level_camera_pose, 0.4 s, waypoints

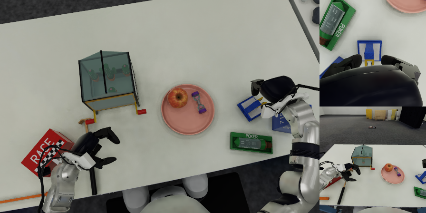R 323 632 224, -6 100 0, -50 -3 87, 36, tips -20 61 131, -21 103 125, -47 35 52. L -140 629 61, 81 58 -12, 15 -1 99, 39, tips 21 60 133, 18 102 131, 49 36 55. Camera 755, 0 95 30, 100 0 0
R581658306494600500450497587036t500500500i500500500m500500500 L465657265581558488515499599039t500500500i500500500m500500500

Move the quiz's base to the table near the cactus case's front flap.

R581665305495600498450499587042t500501500 L465657265581558488515499599044
